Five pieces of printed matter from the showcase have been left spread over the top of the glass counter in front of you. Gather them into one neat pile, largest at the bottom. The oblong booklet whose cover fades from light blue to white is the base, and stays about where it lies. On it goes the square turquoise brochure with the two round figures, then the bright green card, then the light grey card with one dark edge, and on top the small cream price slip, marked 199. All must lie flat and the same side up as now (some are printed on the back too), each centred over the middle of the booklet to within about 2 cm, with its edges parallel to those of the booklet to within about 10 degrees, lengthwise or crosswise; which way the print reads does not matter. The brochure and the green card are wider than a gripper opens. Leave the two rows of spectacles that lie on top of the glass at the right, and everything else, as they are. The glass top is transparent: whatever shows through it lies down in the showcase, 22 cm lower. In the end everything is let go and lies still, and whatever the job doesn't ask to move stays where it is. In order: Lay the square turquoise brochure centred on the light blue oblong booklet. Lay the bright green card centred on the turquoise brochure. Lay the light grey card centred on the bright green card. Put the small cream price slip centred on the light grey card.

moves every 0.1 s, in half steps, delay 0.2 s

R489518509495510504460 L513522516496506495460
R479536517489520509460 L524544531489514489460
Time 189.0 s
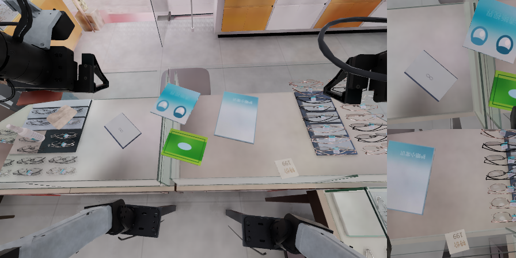C565 R571560302501587549600503492098 L435562313504589546600499493098

R452548531488526512460 L537568558488522486460
R436552540488528514460 L549578575488528481460
R415556546487526516460 L557586585490534480460
R404560551487526516472 L559592590489536479472
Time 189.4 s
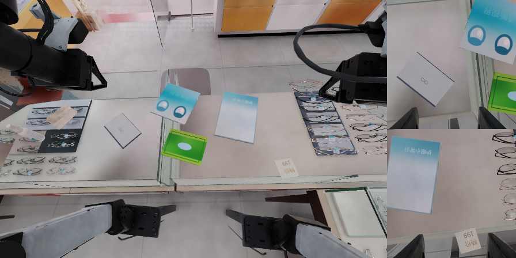C565 R565566305499590544599507488038 L437570320509591541599495489037

R397566554488524518488 L558590597493538479489
R396568552486522519500 L556582604497538477500
R395564550486520519500 L556582602498538479500
R394560553488518518500 L556580602502538478500
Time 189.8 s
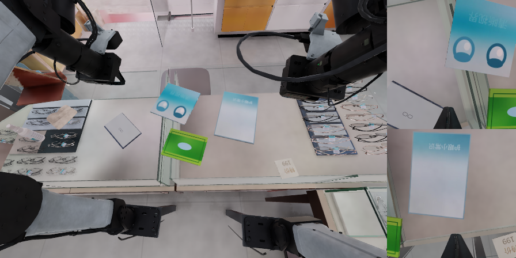C565 R547576314494593537597514482000 L443587336522592531596485475000

R389556555491516519500 L554590594502538478500
R386550560492516523500 L550598590500538478500
R386550560493516525500 L539592568499532481500
R386550560493514525500 L530582552500528485500
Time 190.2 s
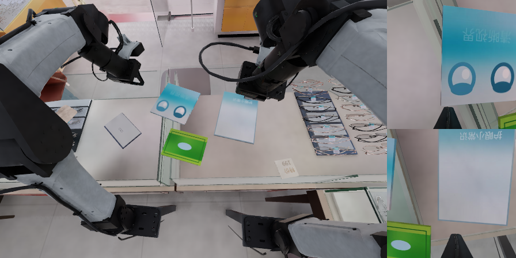C565 R529589322488595529595519475000 L449606351535591521589475463000

R387556556490514524500 L521562530502520488500
R389560555490514524500 L512552519504514490500
R394568553490512524500 L511530515508508492500
R398574551490510522500 L508522510506504493500
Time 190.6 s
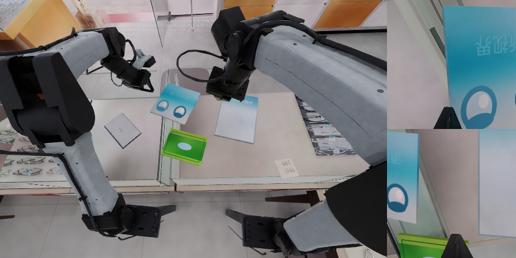C565 R512603331481595524592525469000 L451623358541590512583468455000

R422578537490508517500 L510516502502504495500
R445580523491506515500 L509512501500504494500
R470560517496504510500 L508510499500504494500
R487552510499502507500 L508510499500504494500
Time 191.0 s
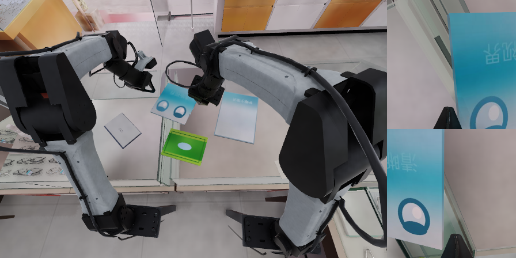C565 R499618337475595518588530463000 L451625359542590514583469453000

R493540505499502503500 L511508500500504494500
R497530503501502502500 L511508500500504494500
R497518503 L511508500500504494500
R498512501 L509506501500504494500
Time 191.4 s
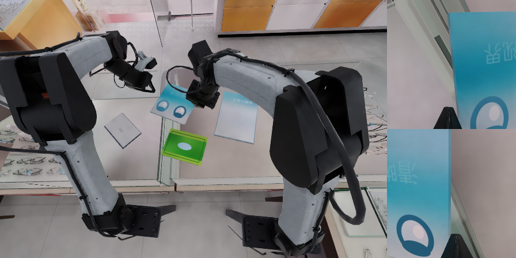C565 R496625340472594520586534463000 L451626359542590514583469453000

R498508501 L509506501500504494500
R498506501 L507504501
R498506501 L507502501
R498506501 L507500501
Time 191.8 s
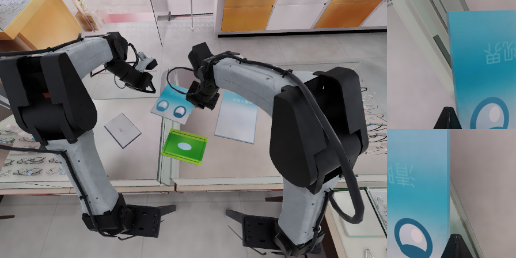C565 R496626340472594520586534463000 L452626359542590513582468453000

R498506501 L505500502
R498506501 L505500502
R498506501 L503500503
R498506501
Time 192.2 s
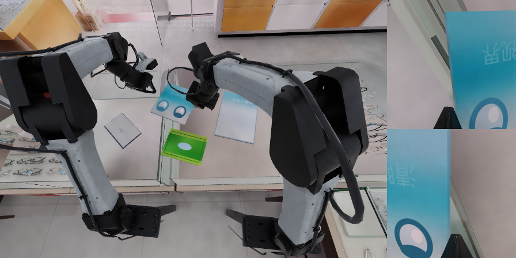C565 R496626340472594520586534463000 L452627359543589513582467452000

R498506501
R498506501 L503498503
R498506501 L505498502
R498506501 L503498503
R500504500
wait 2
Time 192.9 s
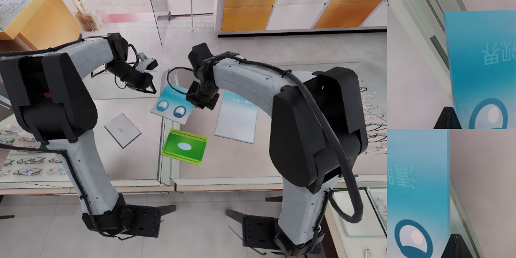C565 R496627340471594520586534462000 L452627359544589513581467452000

hold
hold
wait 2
L499496503
hold
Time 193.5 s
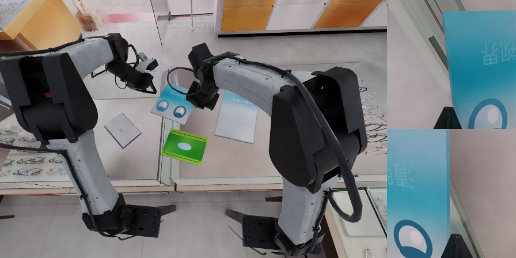C565 R496627340472594520586534462000 L452627359544589512581466452000

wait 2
R497510497 L499504503503498501500
R498522494 L498510501
R499530492 L498526496
R497532488 L498546486494498500500
R494526492 L499552481489498500500
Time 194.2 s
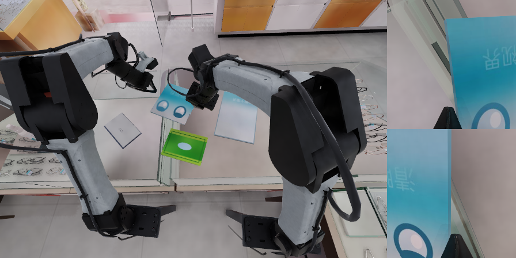C565 R496628340471593521586535463000 L452627360544588515581468451000

R492522492 L500554480489498500500
R494524492497498497500 L500550478490498502500
R495528489494498496500 L499544477490498502500
R495528489494500496500 L500540474489496505500
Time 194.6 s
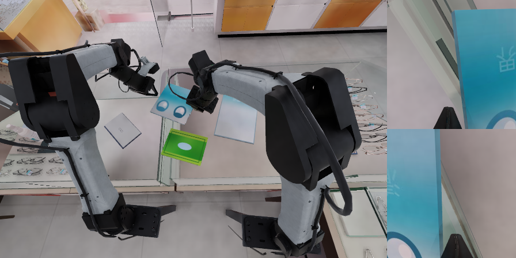C565 R496632340471594521586535462000 L452633360544589514581467451000

R492524492496500495500 L500546468485496506500
R487522495496500495500 L503542466486496508500
R480518500 L510538466488496507500
R473510503497496499500 L517534467487498505500
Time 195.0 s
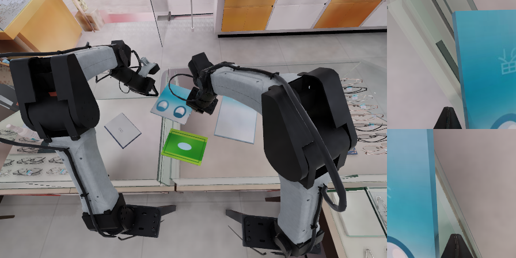C565 R496634340472594520586534461000 L453633360545588515581467451000

R471504503500496500500 L525528466488500503500
R470498500502494504500 L535526464487502499500
R467494499500494506500 L540526462486504497500
R462492498501492508500 L542526456484506494500
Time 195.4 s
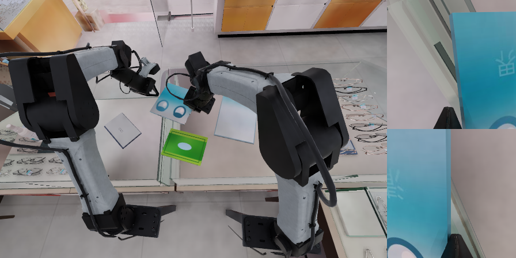C565 R493634341471594520586535462000 L454633360546588516581467451000

R455490497500492511500 L549528451483506490500
R449496491499490513500 L559538443478508490500
R442504485497488514500 L567546433473510487500
R442502485497486514500 L566546436473510487500
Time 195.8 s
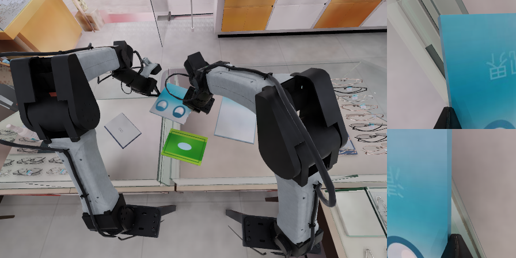C565 R493634341471594520586535462000 L455633360546587515580466451000

R442502485497486514500 L566546436475510487500
R443502487497486514500 L566544436475510487500
R443502487497488514500 L566546436475510487500
R443502487497488514500 L566546436473510487500
R443502487497488514500 L566544436473510487500
R443502487497486514500 L566544436475510487500
R443502487497486514500 L566544436475510487500
R440472506504486516500 L573500446483510485500
R435444527512488519500 L579454456494510485500
R434408528518488523500 L581432466498512484500
R433374526522488526500 L582408474500512480500
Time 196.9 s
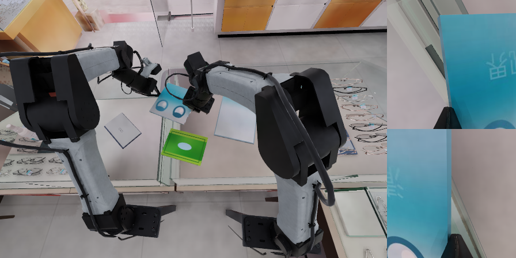C565 R493634341471594519586534461000 L455633360546587516580467451000

R433362526524488527500 L582404479502514478500
R434354528527488528500 L581406481503512475500
R435364525527488528500 L581424477503512475500
R435372525527488528500 L581440477501512476500
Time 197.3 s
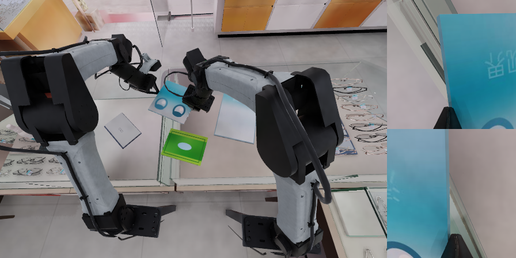C565 R493631340473595516586532461000 L455627359544589515581468451000

R434380523525488529500 L581450477501512476500
R434384523525488529500 L581454475499512477500
R434386523525488529500 L581456475498512475500
R434386523525488529500 L579456476498512475500
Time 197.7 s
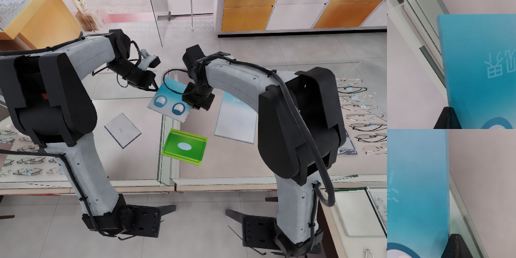C565 R493629340473595517586532461000 L455624359544589516581469450000

R434386523525488529500 L579456476499512477500
R434386523525488529500 L581456475499512477500
R434386523525488529500 L581456475499512477500
R447386513522482528500 L592462460492508475500
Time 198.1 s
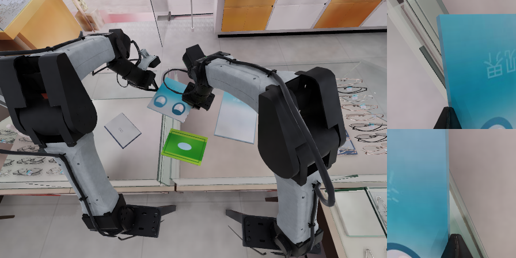C565 R493629340473595517586532461000 L455624359544589516581469450000

R462388503522478528500 L602468444485502474500
R485384500523472529500 L625464435483498475500
R500386494524468531500 L642462430483496475500
R522396491524468531500 L666462424486496476500
R535406485524466531500 L680464416485496474500
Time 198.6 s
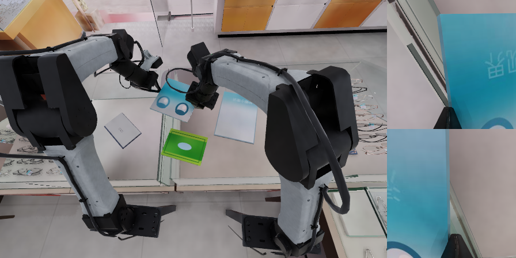C565 R498626339473595516588531464000 L459623357543589515583468454000

R541416483522466532500 L686464410485496474500
R541420485525464533500 L685466408485498474500
R539428484525464533500 L682466407486498476500
R538432482524464531500 L680468408486500476500
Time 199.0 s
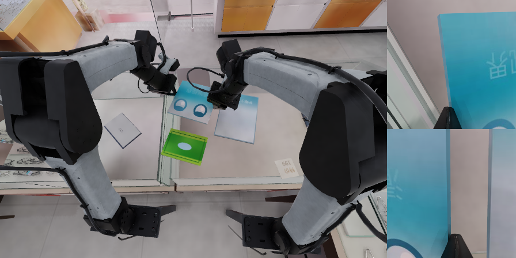C565 R516624336472595516589532468000 L477622351542589517585468459000

R539438484522466532500 L680476406486502476500
R539444484522466532500 L679482404486502476500
R529450486522470532500 L667500402484506476500
R518454490519474531500 L656516402481510480500
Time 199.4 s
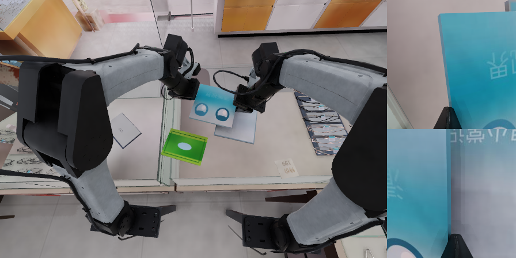C565 R536624332470594515590533473000 L496622346540589520587469463000

R500468494516478532500 L637520408481512480500
R488480496513482531500 L627524410481516480500
R468492500510484535500 L609524418483518481500
R455502506510486535500 L596522423485520480500
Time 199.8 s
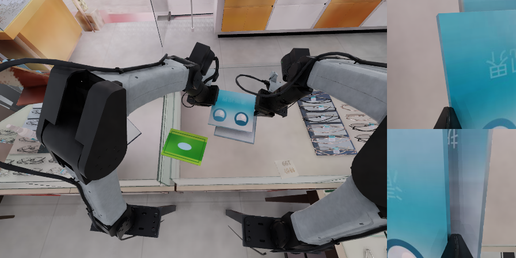C565 R552626328470594514591533475000 L511625340540589521588468465000

R439504510510486535500 L582522427485522480500
R431500507508488534500 L576520427483522479500
R430490510508488534500 L572512429484522478500
R429484512509488533500 L573504431486522478500
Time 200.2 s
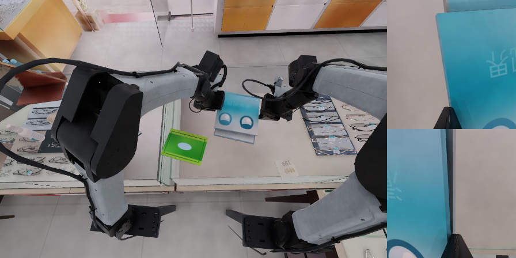C565 R556630327470594514591533475000 L515630339540589521589469466000

R429480512509488533500 L573498431484522478500
R428476510509488533500 L573496431484522478500
R428476510509488533500 L573496431484522478500
R428476510509488533500 L573496431484522478500
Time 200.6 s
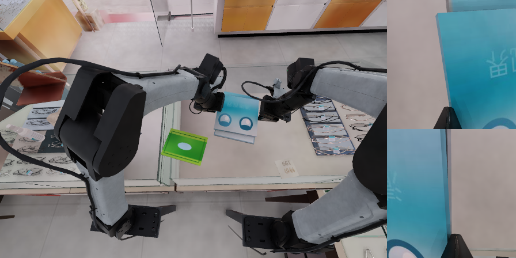C565 R556632327470594514591533475000 L516631339540589522588469465000

R428474510509488533500 L573498431484522478500
R428474510509488533500 L573496431484524478500
R428474510509488533500 L573496431484524478500
R428474510509488533500 L573496431484522478500
R448480506509490527500 L556494453489516483500
R468484502510492520500 L539490473493510488500
R488478503510494513500 L521482487497504493500
R508472503510496502500 L502474499503500497500
R515452509513496501500 L498454505506500493500
R518434516518496501500 L492432512509500490500
R528424516518498501500 L487420516511502489500
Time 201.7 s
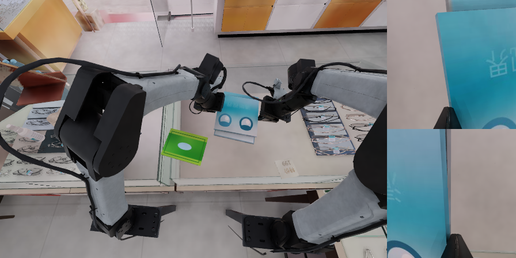C565 R556632327469594515591534476000 L516631339540589521588469465000

R536418518517502499500 L483408522515502489500
R504420498513506499500 L467404509512502493500
R469424478506508500500 L454408489506504498500
R436428460504512498500 L429422465502506499500
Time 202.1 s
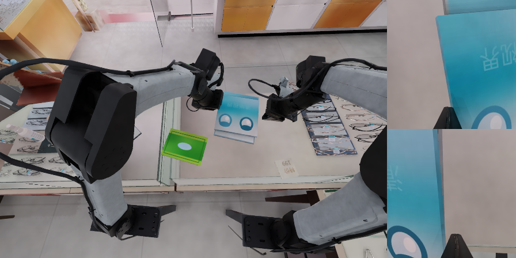C565 R559628326467593515590535475000 L514626338542589519587466464000

R412442444501514497500 L410436451500508500500
R395456431499516498500 L388452434496508502500
R391462426499518498500 L378468425495510504500
R388468430501520497500 L375478424495510504500
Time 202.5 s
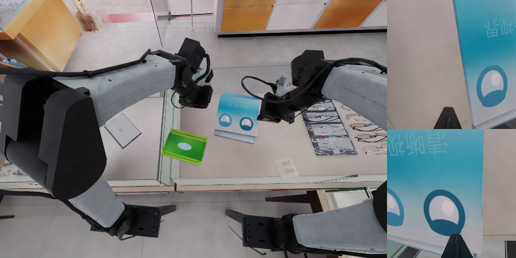C565 R548619319468593516589536473000 L502617332542590514587465464000

R389476431501522497500 L374484422496512506500
R388486430504520498500 L374494422494510507500
R390494429504518498500 L374504420494510507500
R404512436501510497500 L388520430492506506500
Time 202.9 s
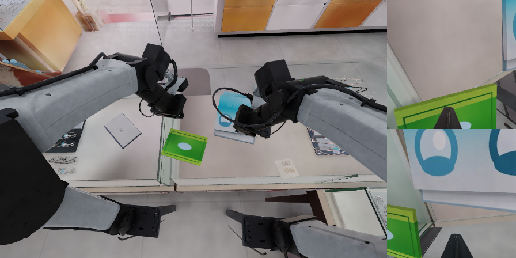C565 R527616307468593516589536471000 L480615320539592506587465466000

R417526446501506497500 L405532438490504506500
R450544464500502496500 L441548457489502505500
R476556478498500494500 L465558469489500505500
R497552493500502494500 L483552481493500503500
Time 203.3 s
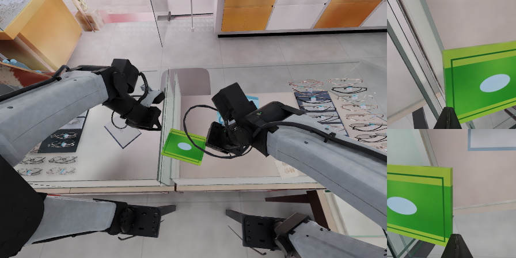C565 R508619296467593516589536473000 L463619311536593499588465469000

R501538497 L489546489
R502516499 L492528490
R503506501 L493516488
L492512486
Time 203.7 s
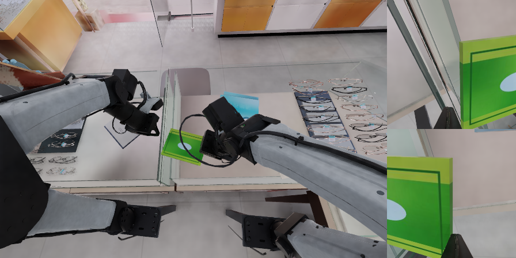C565 R506627294468594515589535472000 L461625310536593496588464469000

L492512486
L492512486
L492512486
L492512486
L492512486
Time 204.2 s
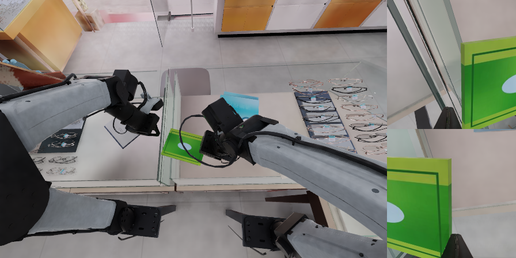C565 R506627294468594515590535472000 L461626310536593496588464469000

L494506490
L493504494
R500496500 L493504494
R500496500 L493504494
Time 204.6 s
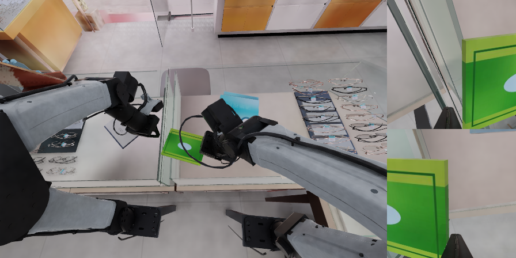C565 R506628294470594516590533472000 L460627309536593495588464470000

R498496501 L493504494
R498494501 L493504494
R498494501 L494504496
R498494501 L495502498
R498494501 L496500500
R498494501
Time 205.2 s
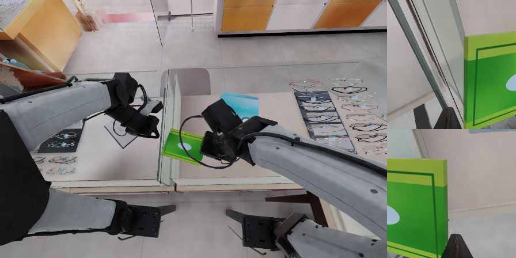C565 R506628294470594516590533472000 L460627308536593495589464470000

R498494501
R498494501
R498496501
hold
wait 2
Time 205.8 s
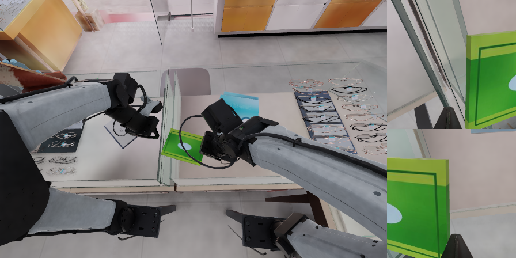C565 R506628294470594516590534473000 L460628308535593495589465471000

hold
R501514497499498503500 L500494500506500500500
R504528494496496502500 L501492502509500501500
R505534491494496500500 L502498499
R505536491493498499500 L502508499502500499500
R501536491493498499500 L502516495496500500500
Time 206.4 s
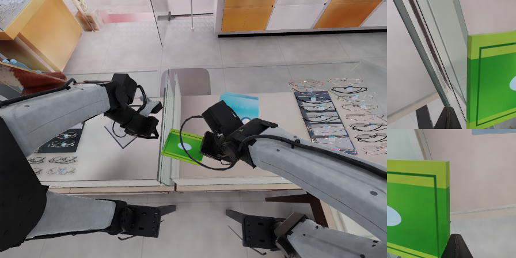C565 R506629294469593517590535473000 L459627308535594498589466469000

R502538490493498499500 L502518495
R504536490493498499500 L501522493494500500500
R504536490492500497500 L502528490492500501500
R502532490491500495500 L502530488491500499500
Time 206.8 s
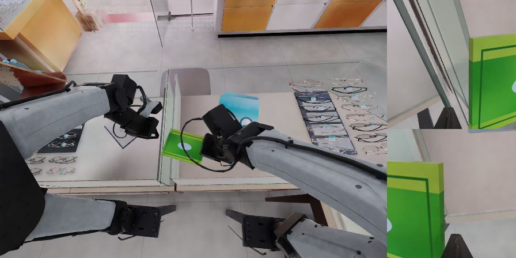C565 R506632294469593518590535473000 L459628309535594499589467469000

R499528492491500495500 L502530488491500499500
R492522492492500497500 L504526490491500499500
R487522495492500497500 L505524491492500501500
R484520498492500497500 L505524491492498501500
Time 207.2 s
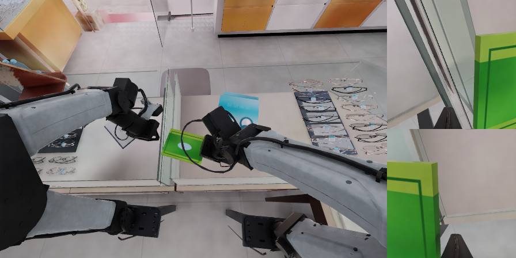C565 R506634294469593517590535473000 L459631308535594498589466469000

R483520501492500497500 L504526490490498502500
R485520500492500497500 L505526487490498502500
R486520502494500496500 L508524484491496504500
R486520502494498496500 L514516486491496504500
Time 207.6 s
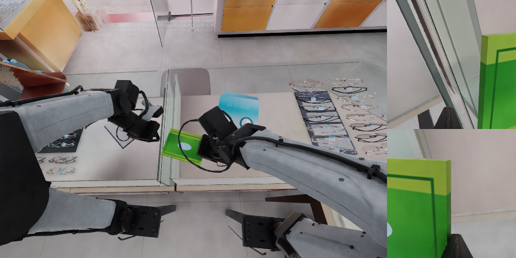C565 R503634294468593517589536473000 L459633308534594498589467469000

R486520502493498494500 L520514485492498501500
R484516502494498496500 L526512485493500499500
R480512504495498498500 L530510483494502496500
R480508504496498502500 L532508482492502492500
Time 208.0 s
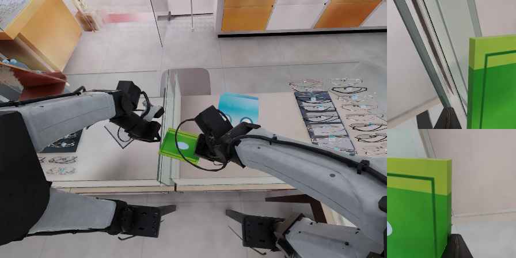C565 R501634295468593517590536474000 L460634308534594498590467471000

R476504506497496503500 L535506479491504489500
R474500504497496508500 L538504476488504486500
R467498505498494510500 L542504472486504482500
R462498503496492510500 L548506465483506481500
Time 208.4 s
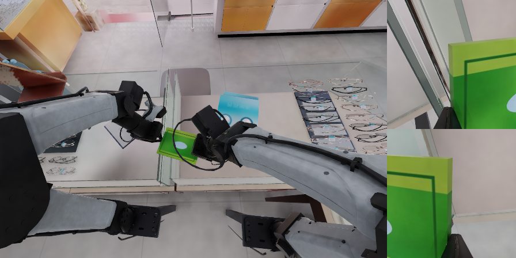C565 R499634295468593516590536474000 L462634308534594499589467470000

R459500500495492513500 L554508458482506477500
R459500500495492513500 L554508458482506477500
R459500500494492511500 L554508458480506478500
R461500499494490511500 L554508458480506478500
R459500500495490513500 L552508459482506477500
R459500500495490513500 L553508461482506477500
R461500499494490511500 L554508458480506478500
R461500499494490511500 L552508459480506478500
R459500500495490513500 L553506461482506477500
R444476512501490517500 L563484474487506473500
R433450526507492521500 L572462485493504468500
R431424527508490525500 L571442488496506469500
R429396527512490528500 L570424490498506468500
R429390527512490530500 L569418495500508468500
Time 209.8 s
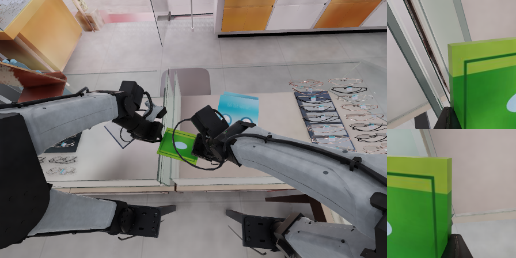C565 R500633295469594516590534473000 L462633307534594498589467470000

R431388527515490531500 L569424493498508468500
R432408524513490531500 L570444490496508469500
R431424522510488530500 L569458489496508469500
R431434522510488530500 L569468489495508467500
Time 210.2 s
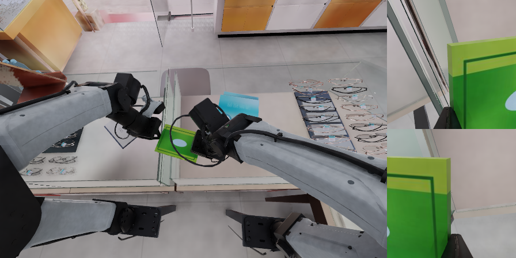C565 R500627295470594516590534473000 L462625307534594499589467470000

R430436520510488530500 L568468487495506467500
R430436520510488530500 L568468487495506467500
R430436520510488530500 L568468487495506467500
R430436520510488530500 L568470487493506468500
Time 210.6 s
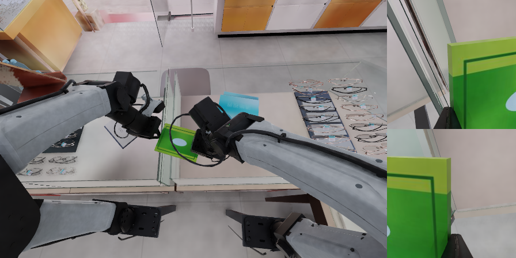C565 R500626295470594516590534473000 L462625307534594500589468469000

R430438520510488528500 L568470487493506468500
R430438520510488528500 L568470487493506468500
R441430529510482530500 L580474490484502468500
R452424535511476532500 L595478493476496469500
R478420550514470533500 L620474508476494469500
R495418561515466535500 L641472517479494470500
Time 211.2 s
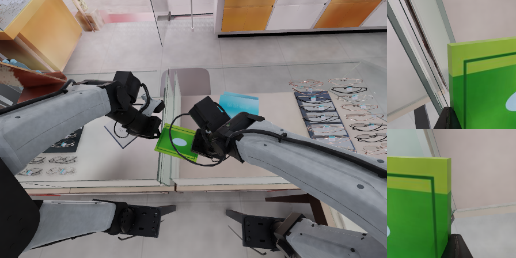C565 R500626295470594516590533473000 L462624307534594499590468470000

R517432573515464535500 L666468528481496471500
R532446582513464536500 L682468537484498472500
R542452586513466536500 L693472537484500472500
R543456588513468536500 L696476533484502472500
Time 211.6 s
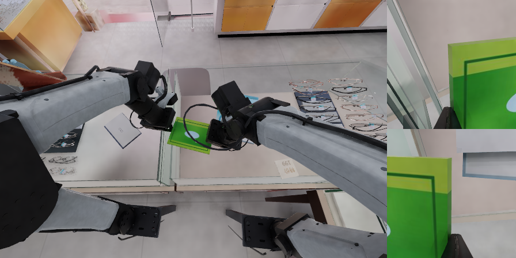C565 R511624301470594515591533475000 L473623313533594497591468473000

R546462589513470536500 L701482529484504472500
R548466590515474535500 L701484525484508472500
R536474582513476536500 L692490513482508473500
R525480576511480537500 L682494504482510473500
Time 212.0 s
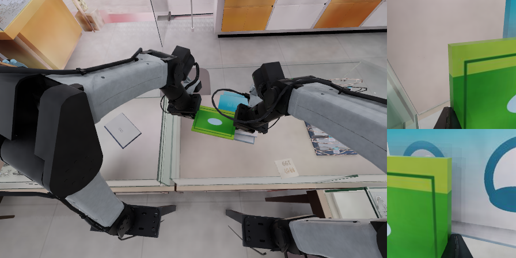C565 R531622313470594515591533476000 L493622325533595499591468473000

R508486566511482537500 L663498491482512473500
R495490561509486537500 L653502482482514473500
R475496549509488537500 L635506470482514473500
R465500545510488535500 L624510464484516472500
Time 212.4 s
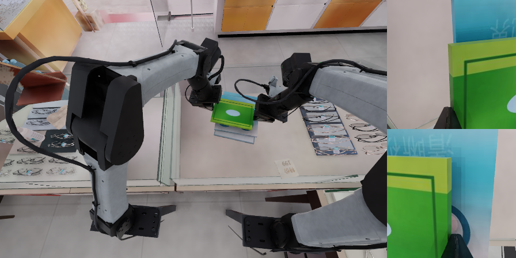C565 R550625324469594515591533476000 L512624335533594499591468473000

R449508528506490536500 L602520449481516475500
R440512516505490537500 L590526441479516476500
R436506514505490537500 L587518438481516475500
R435504510505490537500 L585516434479516476500
